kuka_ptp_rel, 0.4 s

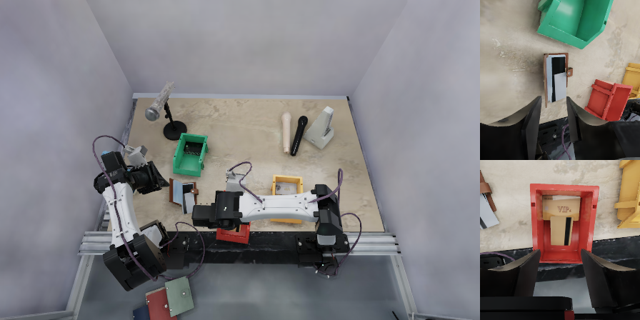R joints 86 106 96 -82 34 93, 81 34 146, 55 -7 -84, -10 -100 1, 64. L joints 28 55 44 -57 34 5, 192 305 129, 53 -35 -78, 12 -87 47, 34. Camera -161 20 962, 48 -1 -87, 0 -100 1

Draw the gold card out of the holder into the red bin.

END
